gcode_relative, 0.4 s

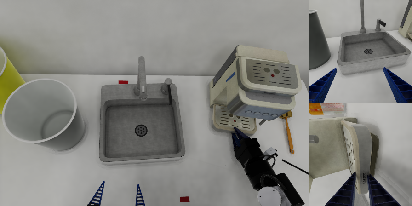R 388 -220 37, 93 4 -37, -37 7 -93, 25. L 192 234 142, 96 -11 -25, -13 -99 -4, 103. Camera 158 192 827, 41 -10 -91, -4 -100 9

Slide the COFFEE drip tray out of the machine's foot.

T1 G91 G1 X-66.7 Y8.4 Z13.1 A-1.2 B-4.9 C6.9 S0.0
